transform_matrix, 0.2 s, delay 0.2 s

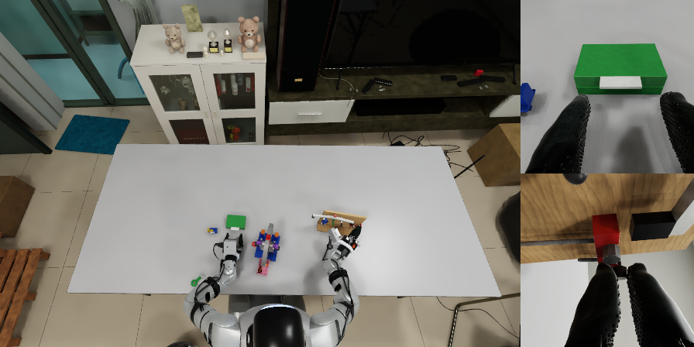R 363 -376 97, 76 -65 4, -9 -4 99, 9. L 361 148 35, 96 -7 -26, -7 -100 0, 47. Camera 28 42 1169, 49 -1 -87, -1 -100 0
right matrix: 0.643 -0.095 0.760 0.363 0.760 -0.043 -0.649 -0.376 0.094 0.995 0.044 0.097; gripper: 0.009
left matrix: 0.261 -0.071 0.963 0.361 -0.017 -0.997 -0.069 0.148 0.965 0.001 -0.262 0.035; gripper: 0.047

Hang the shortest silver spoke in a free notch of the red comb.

right matrix: 0.641 -0.094 0.762 0.363 0.762 -0.047 -0.646 -0.374 0.096 0.994 0.042 0.092; gripper: 0.000
left matrix: 0.261 -0.071 0.963 0.361 -0.017 -0.997 -0.069 0.148 0.965 0.002 -0.261 0.035; gripper: 0.048
